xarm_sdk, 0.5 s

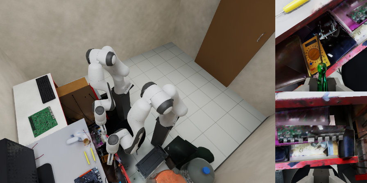R 451 -108 229, 15 -8 -99, -43 -90 1, 0. L 549 120 247, 15 -10 -98, -83 -56 -7, 12. Camera 624 441 1429, -46 -36 -81, -62 78 0
right.set_servo_cartesian([450.6, -108.1, 229.4, 179.6, -9.5, -25.3])
right.set_gripper_position(0)
left.set_servo_cartesian([548.5, 120.4, 246.7, -175.9, -9.7, -56.8])
left.set_gripper_position(135)

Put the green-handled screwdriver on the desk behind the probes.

right.set_servo_cartesian([450.5, -108.2, 229.4, 179.6, -9.4, -25.3])
left.set_servo_cartesian([584.0, 98.2, 277.0, -175.2, -10.1, -71.5])
left.set_gripper_position(0)
